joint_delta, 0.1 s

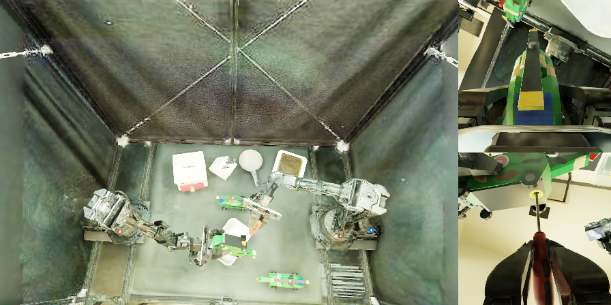R joints -22 0 28 72 79 48, -59 -87 246, -85 38 -36, -30 -92 -25, 13. L joints -22 10 48 -26 -56 167, -106 1 180, -2 -99 -10, 90 3 -44, 52. Camera -216 -3 1244, 43 1 -90, 3 -100 0

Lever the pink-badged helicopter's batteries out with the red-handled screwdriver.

R508537428444554444487 L500500500499500500458
